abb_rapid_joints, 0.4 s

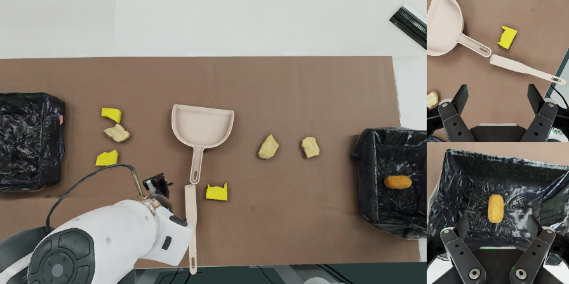R joints -18 10 -27 -102 23 90 -143, 443 -691 193, -3 46 -89, 100 6 0, 87. L joints -21 -19 -16 -121 -13 113 41, 405 92 285, 7 -19 -98, -94 -35 0, 87. Camera 465 15 866, 15 -3 -99, -2 -100 3
T_ROB_R: MoveAbsJ [-18.3,9.9,-26.7,-101.5,22.9,90.2,-142.6], vmax, fine, tool0;
T_ROB_R: g_MoveTo 87.3;
T_ROB_L: MoveAbsJ [-20.7,-18.6,-15.9,-120.9,-13.5,113.1,41.4], vmax, fine, tool0;
T_ROB_L: g_MoveTo 86.9;

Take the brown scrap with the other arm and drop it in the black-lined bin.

T_ROB_R: MoveAbsJ [-18.6,9.8,-26.8,-101.3,22.8,88.9,-143.0], vmax, fine, tool0;
T_ROB_R: g_MoveTo 87.2;
T_ROB_L: g_MoveTo 87.6;
